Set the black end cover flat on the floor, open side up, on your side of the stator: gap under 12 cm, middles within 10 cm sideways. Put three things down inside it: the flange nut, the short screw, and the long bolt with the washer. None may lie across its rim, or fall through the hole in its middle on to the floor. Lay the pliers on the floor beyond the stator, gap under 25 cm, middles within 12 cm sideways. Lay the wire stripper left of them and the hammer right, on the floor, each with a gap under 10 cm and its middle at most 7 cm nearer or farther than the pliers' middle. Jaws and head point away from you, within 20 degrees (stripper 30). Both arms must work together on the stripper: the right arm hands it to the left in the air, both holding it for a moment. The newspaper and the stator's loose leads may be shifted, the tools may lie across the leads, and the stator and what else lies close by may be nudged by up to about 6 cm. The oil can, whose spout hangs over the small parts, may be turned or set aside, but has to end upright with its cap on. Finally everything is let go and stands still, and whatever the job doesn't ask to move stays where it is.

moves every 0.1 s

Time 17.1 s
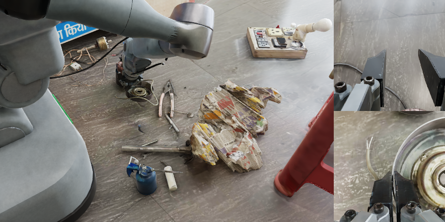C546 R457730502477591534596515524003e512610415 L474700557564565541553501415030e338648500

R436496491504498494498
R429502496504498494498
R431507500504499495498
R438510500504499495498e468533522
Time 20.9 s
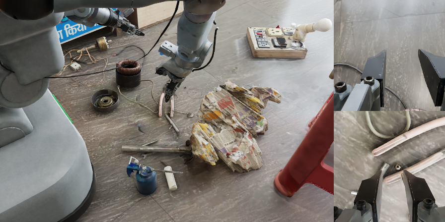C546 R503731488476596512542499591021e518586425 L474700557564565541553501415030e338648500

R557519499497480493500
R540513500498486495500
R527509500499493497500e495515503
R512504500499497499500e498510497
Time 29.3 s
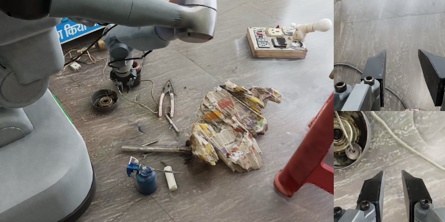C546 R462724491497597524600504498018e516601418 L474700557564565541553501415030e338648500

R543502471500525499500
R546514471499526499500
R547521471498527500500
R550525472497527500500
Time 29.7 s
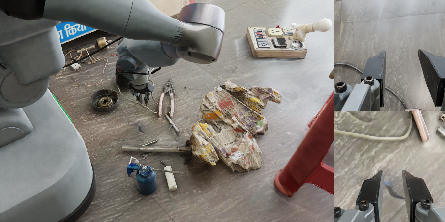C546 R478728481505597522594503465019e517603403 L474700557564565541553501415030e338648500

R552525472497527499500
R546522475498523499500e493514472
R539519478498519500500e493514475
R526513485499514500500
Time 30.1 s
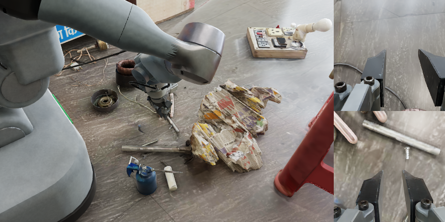C546 R497737471512598516577501437019e515607393 L474700557564565541553501415030e338648500

R517508491499509499500
R506505495499504500500
R502502497
hold
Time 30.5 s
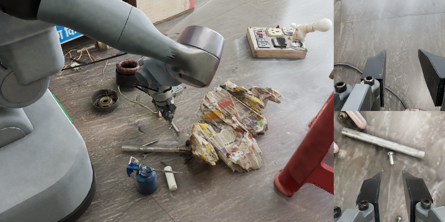C546 R501739469515598515572500431019e514609392 L474700557564565541553501415030e338648500

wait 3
R500506500
R501512501
R503519503500499500500
R504523503
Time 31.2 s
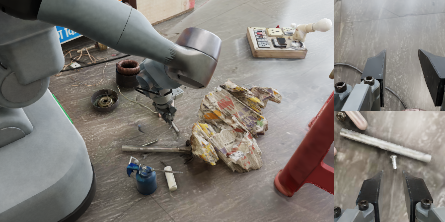C546 R501744470514598515573501431019e513611393 L474700557564565541553501415030e338648500

R505519501
R504514500
R503507501
R501503500
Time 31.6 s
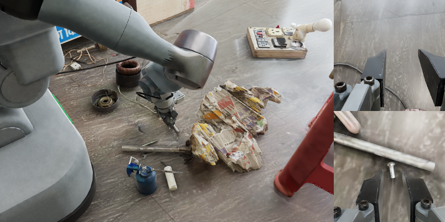C546 R503749471514598515572500431019e512613396 L474700557564565541553501415030e338648500

hold
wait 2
R499502500
R499502500
R499502499
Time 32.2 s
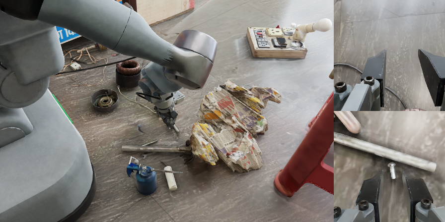C546 R502749471514598515573500431019e512614396 L474700557564565541553501415030e338648500

R500502499
R500503500
R500503500
R500502500
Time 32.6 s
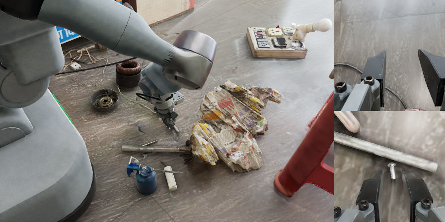C546 R502750471514598515573500431019e512614396 L474700557564565541553501415030e338648500

R500500500
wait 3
R500500500500500500481
R500500500500500500481
R500500500500500500490
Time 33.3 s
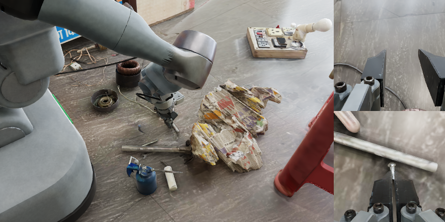C546 R502750471514598515573500431003e512614396 L474700557564565541553501415030e338648500

hold
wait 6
R500493500
R500486500
R493472503501496500498
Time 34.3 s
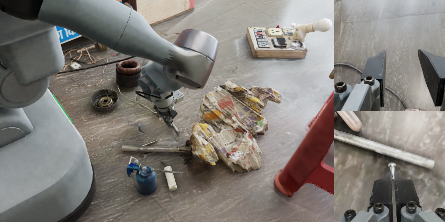C546 R502746471514598515573500432003e513612395 L474700557564565541553501415030e338648500

R485461507502492500498
R465463516503483501498
R449469521504476501498e502495499
R440473523505473502498e500500504
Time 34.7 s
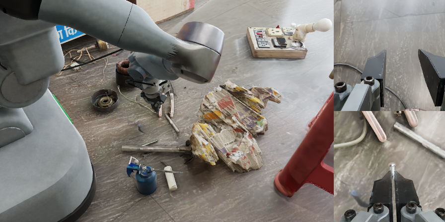C546 R488733477509597522589502454003e515607395 L474700557564565541553501415030e338648500

R438475523505472503498
R439480523505474502498
R441484522504477501498
R440494520503482501498
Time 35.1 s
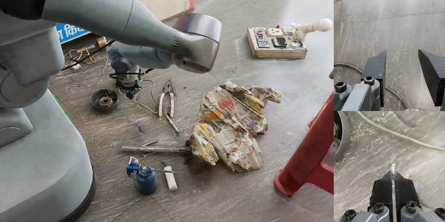C546 R463726487498595530599506489003e514609404 L474700557564565541553501415030e338648500

R441501522503487501498
R441512519501492501498
R443520519500496500498
R449522517
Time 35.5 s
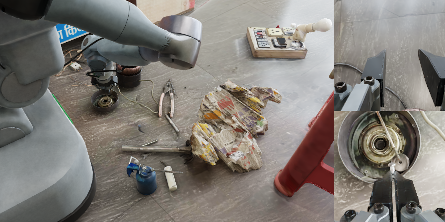C546 R439730496494595531600507500003e506619418 L474700557564565541553501415030e338648500

R455520514
R472515510
R483509507
R495505503
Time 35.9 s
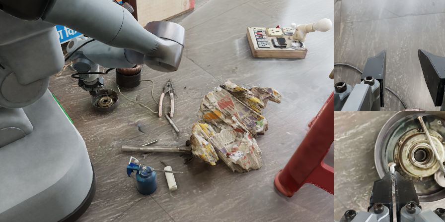C546 R428736500494595531600507500003e498626425 L474700557564565541553501415030e338648500

R498501501
hold
hold
R501505502
R500510504
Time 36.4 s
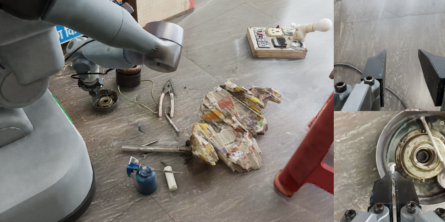C546 R428737501494595531600507499003e497627426 L474700557564565541553501415030e338648500

R499517505
R499520505
R501518504
R501515504e490512495
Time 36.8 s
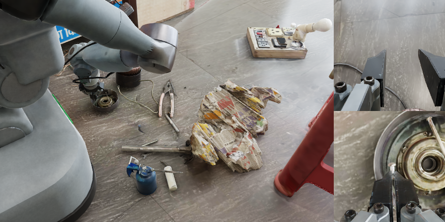C546 R427744503494595531600507500003e494629427 L474700557564565541553501415030e338648500

R500511503e491511493
R499509501
R501504501499500500514
R500501501500499500510
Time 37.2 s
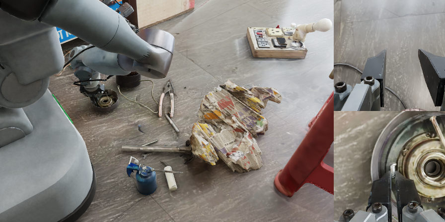C546 R427747503493595530600507500008e491632426 L474700557564565541553501415030e338648500

R500500501500500500507
hold
hold
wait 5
R500493499
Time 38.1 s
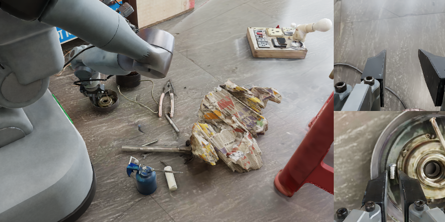C546 R427746503494595530600507499012e492632426 L474700557564565541553501415030e338648501

R500486498
R506470495501501500500
R513459491502502499500 Le496495515
R527459486505506498500 Le495493519
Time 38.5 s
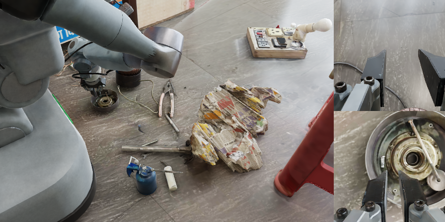C546 R430736501496595531600505497012e497629423 L474700557564565541553500416030e338647503

R537464481507510497500e523490454
R550472475507514495500e519491444 L506503495498498501500
R551475474508516496500 L510506492496494502500
R553477473509515496500 L521513480490488503500e539519485
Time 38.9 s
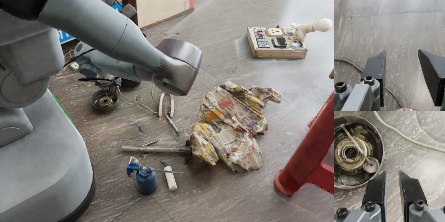C546 R454723491512590542597499475012e505623399 L476703554559569542560498420030e345650500

R555478474509515495500 L528520472486483505500e557523476
R555479473508516495500e503487445 L535522463485481506495
R555480473508516495500e498487445 L535525459484479506495
R556482472508517496500 L531527455483478505500e566506472
